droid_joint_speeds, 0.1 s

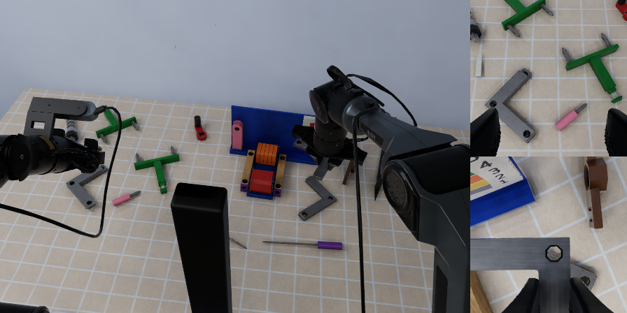R joints 24 118 -90 -12 55 53, 428 -145 95, 26 -8 -96, -38 -93 -2, 20. L joints 4 58 -36 -7 27 6, 288 297 203, 71 1 -70, 2 -100 0, 63. Camera -191 -49 766, 67 10 -74, 15 -99 0

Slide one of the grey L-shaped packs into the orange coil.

[-0.14, 0.26, -0.06, 0.21, -0.35, -0.99, 0.92, 0.00, 0.00, 0.00, 0.00, 0.00, 0.00, 0.36]
